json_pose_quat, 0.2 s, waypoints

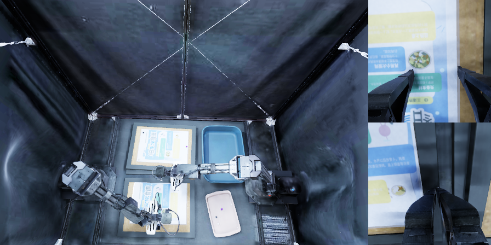R 27 32 27, 1 14 -99, 100 -6 1, 0. L -172 104 25, 4 -38 -92, -100 1 -5, 64. Camera -211 11 1238, 44 -2 -90, 2 -100 3
{"right": {"position": [0.027, 0.032, 0.027], "rotation": [0.046, -0.726, -0.684, -0.053], "gripper": 0.000}, "left": {"position": [-0.172, 0.104, 0.025], "rotation": [0.121, 0.687, -0.700, 0.153], "gripper": 0.064}}

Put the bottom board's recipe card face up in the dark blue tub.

{"right": {"position": [0.022, 0.025, 0.015], "rotation": [0.037, -0.724, -0.688, -0.043]}, "left": {"position": [-0.162, 0.104, 0.028], "rotation": [0.111, 0.694, -0.695, 0.154]}}
